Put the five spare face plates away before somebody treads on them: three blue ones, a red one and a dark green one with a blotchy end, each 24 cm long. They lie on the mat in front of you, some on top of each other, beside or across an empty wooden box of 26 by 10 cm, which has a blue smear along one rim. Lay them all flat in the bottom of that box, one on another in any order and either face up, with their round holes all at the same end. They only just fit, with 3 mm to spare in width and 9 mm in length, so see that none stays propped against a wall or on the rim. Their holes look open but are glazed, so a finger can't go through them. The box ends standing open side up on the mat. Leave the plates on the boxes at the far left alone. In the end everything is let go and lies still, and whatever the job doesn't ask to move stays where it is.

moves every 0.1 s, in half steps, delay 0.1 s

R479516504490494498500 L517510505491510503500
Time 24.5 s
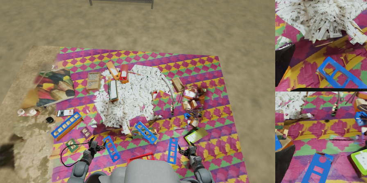C562 R595817304486555582598494520102e616729166 L424822310526556579594503467101e407736173

R460530509482490497500 L532520512481520507500
R444532521479486494500 L541516521480526509500
R437536522477484494500 L541512521483526507500
R450524520485486495500 L530512513487518506500
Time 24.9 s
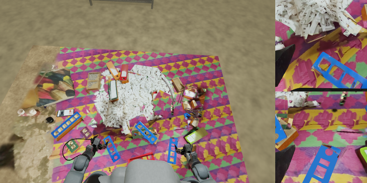C562 R587825306483567572596494528102e620733172 L430826312533567567589502454101e400737180

R450524518483486495500 L528512513488516508500
R445536515477486494500 L533518510484520509500
R452524522485488495500 L530510515489518506500
R452526520485488493500 L528512515488518508500
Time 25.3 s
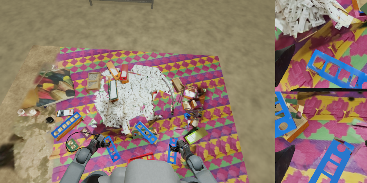C562 R577831309480577560593495537102e624740183 L436829315537575555582501443101e392738192

R449538515479486490500e521536587 L531520509484520511500
R452526520483488493500e524526583 L526512515488518510500e460494576
R454528518483486491500 L528512515490518510500e463492583
R447538515479486490500 L529522511485520514500
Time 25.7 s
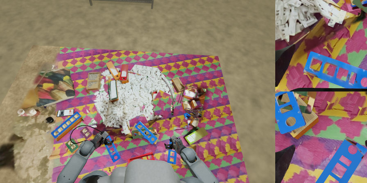C562 R567838311479585548589496545102e628745200 L442832317538582543574501433101e386739206

R461532516484486489500e557462664 L526514513488516510500
R463534516482484487500e531462672 L526512517490518510500
R455540516480482484500 L530518513487520514500e469470618
R462530520486484485500 L526514517492516511500e462450623
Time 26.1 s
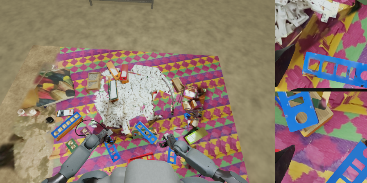C562 R556847313481592533585498553102e636740231 L449835319536588530565499424101e382739222

R460530521484484485500e472470660 L514516515491520515500
R454538518480484484500e451464674 L529522509487522516500
R465528528488484486500 L517514517491518517500e498438638
R473530526489486484500 L516518515491520519500e514438642
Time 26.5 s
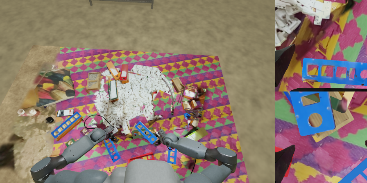C562 R546854315487597520579498562102e630735263 L455838322533592519555498417101e378729248

R467538515482488485500e419470628 L513518517490522521500e529434647
R462530522486486485500e410468620 L515516519493522519500e538442634
R492516521496492489500 L501508518498514514500e527456588
R500520512497496493500 L497506518500508510500
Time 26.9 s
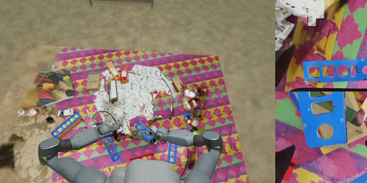C562 R538861317494599509573498568102e616730285 L460841324525596510545497411101e383719271

R497528504495496495500e459492538 L501510506496508510500
R487528502495496495500e452488544 L511508506497510508500e529478556
R497520508497496495500 L504504511499506508500
R499516508499498496500 L501504508499504506500
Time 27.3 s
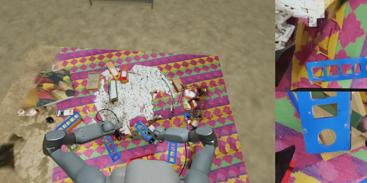C562 R536865317497600505572499570102e608729292 L462842325521598507540498408101e387715281

R497516504499498496500e465486528 L503504507499506504500
R492516499e459480536 L503504507499504504500e522480534
R499512506498496498500 L503504505497504506500e526476539
R503514507497496495500 L503504509499506506500
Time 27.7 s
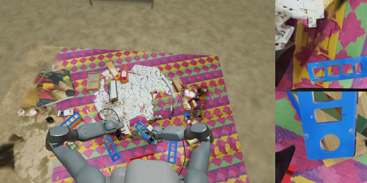C562 R535869318498600504571498571102e602727296 L463843325518598505537497407101e391713287

R499508504e468484523 L499502506
R498504502e477482518 Le509484516
R503500505 Le508484514
L497500506
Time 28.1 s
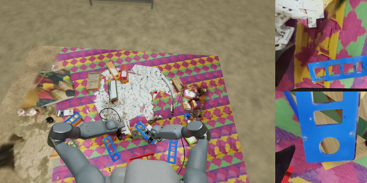C562 R535870318500600503570498572102e597725299 L464843326517599504536497407101e394710290

hold
hold
hold
hold
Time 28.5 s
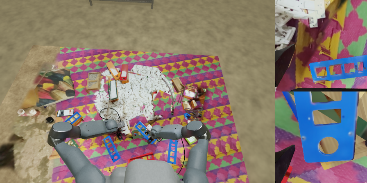C562 R535870318500600503570498572102e597725299 L463843326516599504535498406101e394710291

R500500500500500500464
R498500498500500500464
R498500498500500500473e488486512
R498500498500500500488e488486512 Le508486512
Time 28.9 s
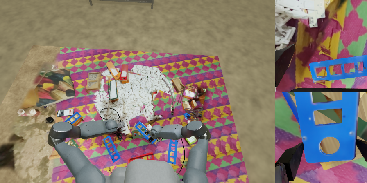C562 R535870318500600503570498571079e597725300 L463843326516599504535498406101e394709291

R500484498500500500488 Le513478519
R502468498500500500488
R522454504500488502490e503434519
R542448505500474502490e502412525
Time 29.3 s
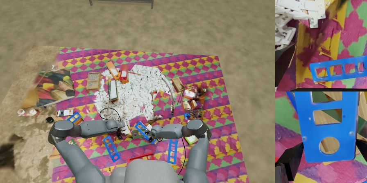C562 R535866317499600502569499573079e597721301 L464843327516599504535498406101e396707294

R549460509502476498490 Le523466528
R555476499500480498490 L508504499e536464539
R567484489500478498490e503446507 L511506508501504504500
R574486493500478498490e499442508 L514510502
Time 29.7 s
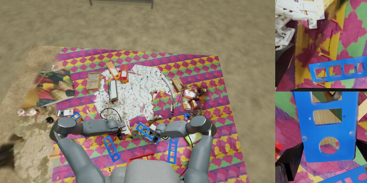C562 R544860317498600503555498584079e599708303 L465844327516599504535498406101e400704297

R576488495500474498490 L518512501500502502500
R578492495500472500490 L522514500498504502500e552482541
R568494494498480498490 L522512502e557474544
R567494498498478498490 L520514512501504504500
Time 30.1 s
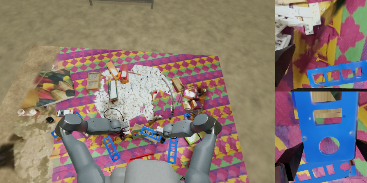C562 R558858315498600503538498593079e601700303 L470846326516599502532497405101e406704303

R569494502500470500490 L527522511501504506500
R559496500500480498490 L526516504
R556496504500480498490 L528518505499504504500e565492536
R558494506500470500490 L533524508499506506500e582492541
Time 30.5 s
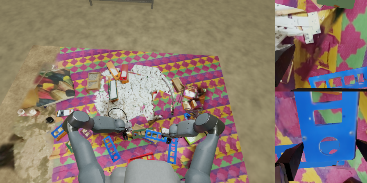C562 R569857313498600502520498598079e602696303 L475849327513599501529498404101e415705308

R569494510500466498490 L545524512499510506500
R565494511500466500490 L538526515499506506500
R557494512500464500490 L541528509499506506500
R552494515500464498490 L545528510499506506500e585508523
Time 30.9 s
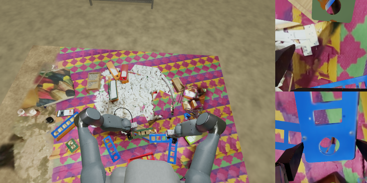C562 R580857313496600502494498600079e602693303 L485854329509600500523497403101e430707314

R542494517500466498490e496492501 L543528510499506506500e588506521
R535494518500466498490e498494502 L538528515501508506500
R522494514500482500490 L518518513
R516494513498484500490 L511522508
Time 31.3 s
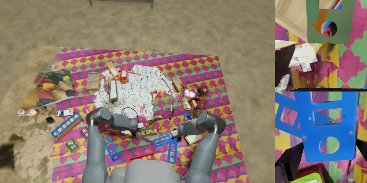C562 R588857314497600501470498595079e601692303 L494860329506600498518497402101e443710317

R512496514498478500490 L508526510502502502500
R514496515500478498490 L513526506e540514501
R511496508500488498490 L507514507
R507496505500490500490 L500512510502500502500
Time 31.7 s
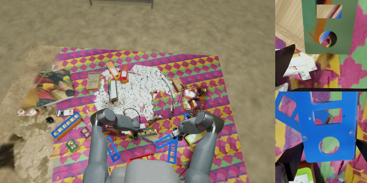C562 R590857316497600501457498590079e599692304 L497864330505600498516497401101e449714317

R505494509500488500490 L501514508
R507494509500490500490 L505514507
R505496509500490500490 L503512507502502502500
R505496509500490498490 L503512509
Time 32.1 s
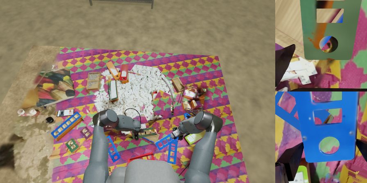C562 R591856317496600500450498587079e598692305 L499867330504600498516497401101e451716317

R503496509500490500490e502498498 L503514507
R503496505498492500490e509498495 L499510508
R506496503 L499504508
L496500510
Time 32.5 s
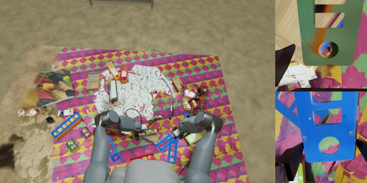C562 R592856318497600500444498583079e599692305 L500869330504600498515497401101e453718316

R504498499 L497500508
R504498499 L497498508
R504496499 L497498508
R504496501 L499498506
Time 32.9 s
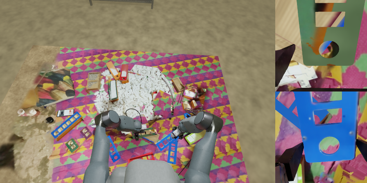C562 R592856318497600500444498583079e599692305 L499870330503600498515497401101e454718316

L501498504
hold
hold
hold
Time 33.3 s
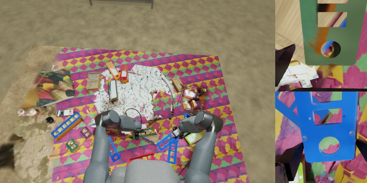C562 R592856318497600500444499583079e598692305 L499869331503600498515498401101e454718316

hold
hold
R498500510500484500490 L500500500500500500464
R497500520500468500490 L500500500500500500464
R498498526502462500490 L500500500500500500473
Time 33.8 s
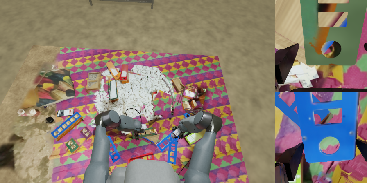C562 R592856319497600499438499578079e597692305 L499869331503600498515498401086e454718316

R498498524502460500490e495504503 L500500500500500500487
R495500519500460500490e500504500 L500478500500500500487
R488500522500464500490 L500456500500502500487
R487500518502462500490 L498456512495514503490
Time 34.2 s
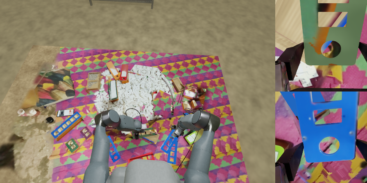C562 R593855323497600499418499557079e595692306 L499867330503600498515498401079e454716317

R487500516502460500490 L497468518493528507490
R490498510500462500490e502504498 L495476528494532511490
R487498514500462500490e511504496 L497476528494532511490
R488500508500480502490 L498486522497518506490e510496500
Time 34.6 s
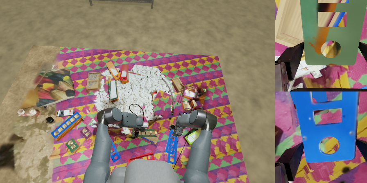C562 R593855326498600498405499531079e592692308 L500860333498600493496492400079e459709318

R487500506500478502490 L499488520497518506490e504502499
R487500504500470500490 L500488510495522507490
R489500504500478500490e509502497 L508490510497518506490
R491500503500478500490e515502495 L506492511499520506490
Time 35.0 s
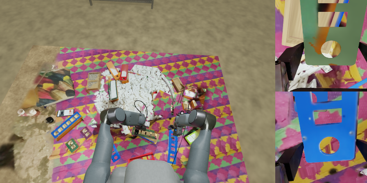C562 R592855327498600498401499513079e591692308 L501858336492599490481489402079e464708318

R488500500502472502490 L500492512496526510490e507514497
R484500499500478502490 L507494505497520506490
R487500496500478500490 L513496504497516506490
R488498498500470500490e509500497 L508494503496522510490
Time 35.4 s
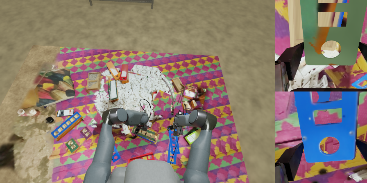C562 R591854328499600498400498496079e592692308 L502856338485598491466486407079e466709318

R490498496500474502490e517502493 L514496502497518506490
R490500498500492502490 L510500500498506502490
R494502497
R496502497
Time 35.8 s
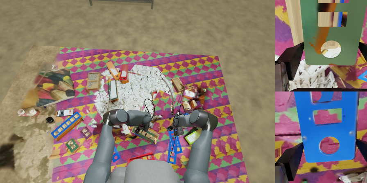C562 R590854329499600497402499482079e592692307 L504856338481598491458483411079e466712317

R496502497
R496502497
hold
hold
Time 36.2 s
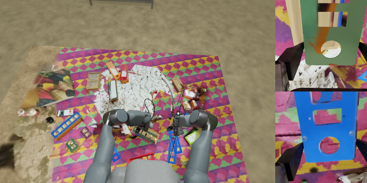C562 R590854329499600497402498483079e592692307 L504856338481598491458483411079e466713317

hold
L504510511
L510522524502498500490
L511526518
L507522507
L503520505
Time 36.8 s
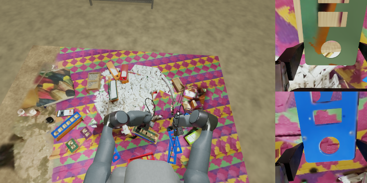C562 R590854329499600497402498483079e592692307 L505859341481598492459484410079e466719315

L505518507
L504520503
L502520498
L500518498
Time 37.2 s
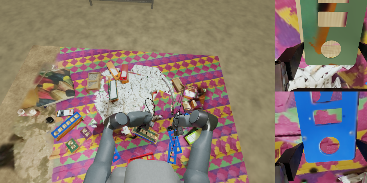C562 R590854328499600497402498483079e592692307 L506863342480598492459484410079e466724314

L502516498
L502516500
L502516498
L502512498
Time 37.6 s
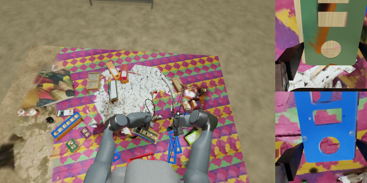C562 R590854328499600497402498483079e592692307 L506866342480598492459484410079e466728312

L502506498
hold
hold
hold
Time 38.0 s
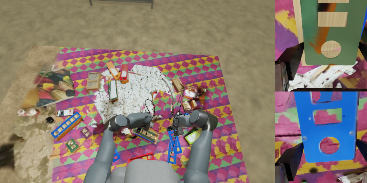C562 R590854328499600497402498483079e592692307 L506867342481598491459484410079e466730312

L500484500500500500523
L498468498500500500523
L481466478500484498519
Re517504493 L465474455501468496506
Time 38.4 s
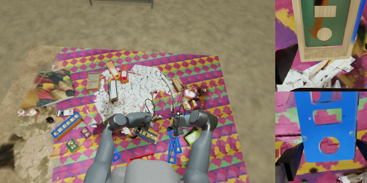C562 R590854328499600497402498483079e593692307 L505864341481598491461484409097e463728313

Re522504492 L472488461498478498500e433502501
L479494456498482498500e466478506
L473498447501472496500
L456500462502480500500
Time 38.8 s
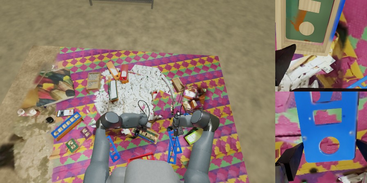C562 R590854328499600497402498483079e594693306 L500862333487598487480485403100e453724314

R483500505502494500490 L449498467504480503500
R464500508502488498490 L456498452502470500500
R466502506502490500490e502508500 L460498463502482502500
R454502510502486500490e502510500 L461500465500480500500
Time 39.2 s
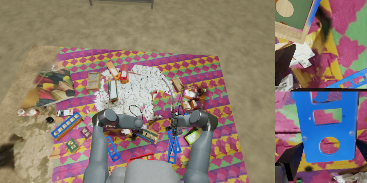C562 R586854330499600498402499478079e593693307 L490862325489598486498486401100e449716317

R443504510504482499490 L465500457502472498500
R441502512504484499490 L466500464500478500500e472484499
R443502510504482499490 L471500458500480500500
R439502514504478499490e493518503 L469498466504474499500
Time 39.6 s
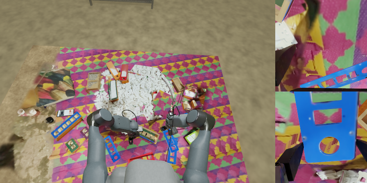C562 R577855332501600501406501467079e590695308 L484862317492599486515487402100e442714316

R437502511504480501490e502522498 L468500460500476498500e468488496
R434502509504484501490 L475500455498478498500e484484499
R433502511504480499490 L470498464502476500500
R431502510504478501490e491524503 L467500468502476500500
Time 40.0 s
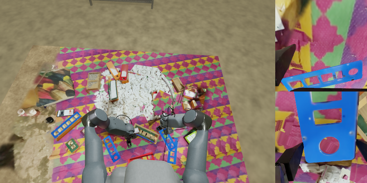C562 R565855335501600504411503454079e587698309 L477862310496599486532488406100e436712315

R437502511504480499490e502530498 L472502463500476498500e478490496
R433504513506480501490 L477500459500472498500e486484498
R433502513506480501490 L469498468502478502500
R437502511506480501490e490526500 L471500469502478500500
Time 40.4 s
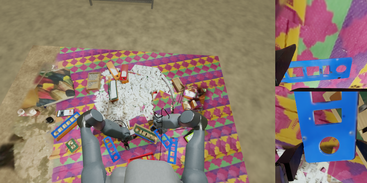C562 R552856337501600507420505440079e583702310 L471862303499599487550489414100e429711313

R435502513506478499490e496534497 L472500465502472498500
R438502507504482503490 L476502463500476500500e479496492
R435502511506480503490 L480502464500476500500e485498493
R433502513506478501490 L475502469502474500500
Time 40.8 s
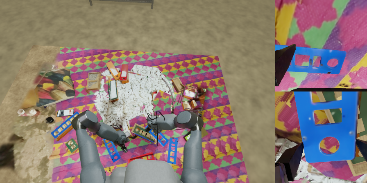C562 R540857340499600510430507429079e580707310 L466862297502599488564490424100e422711311

R439502510506482501490e490532496 L472502473502476500500
R444502508506480501490e499536494 L477504468500476500500
R444502508504482501490 L481504470500474500500
R442500508504482501490 L480506472502478502500
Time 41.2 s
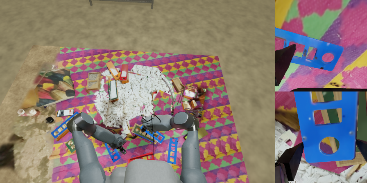C562 R528858342497599513442509419079e576711310 L461863292504599491577491437100e417712308

R466498510504490501490e496520497 L491504482500488500500
R478500508504492501490e509522493 L495502483500490500500e478510484
R477502506504492503490 L492502488502486500500
R473500505502492502490 L493504484500486500500
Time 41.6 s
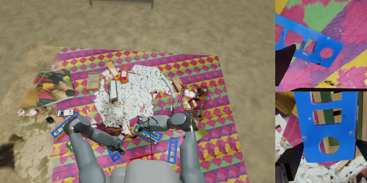C562 R521858343496599515449511415079e573714310 L458864289504600493584492446100e412714305

R477498506502494500490 L494504487500490500500
R484498509504494501490e503516496 L495502491500492500500
R486500508502494500490e509518495 L495502491500494500500
R489502504502498500490 L495502493500494500500
